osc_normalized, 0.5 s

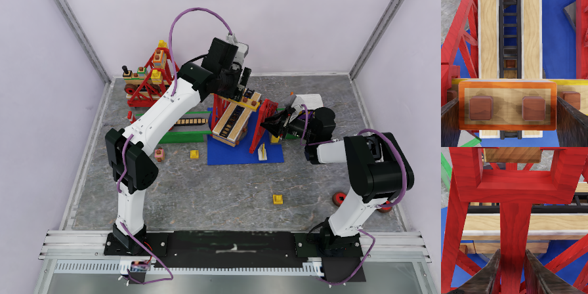R 388 -122 141, 47 88 -2, 88 -47 -3, 16. L 446 -9 240, 66 -36 -66, -47 -88 1, 63. Camera -110 4 850, 49 3 -87, 1 -100 -3

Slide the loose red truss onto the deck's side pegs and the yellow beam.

[0.001, 0.006, -0.059, 0.001, 0.000, -0.001, 0.99, 0.000, 0.000, 0.000, 0.000, 0.000, 0.000, -0.16]
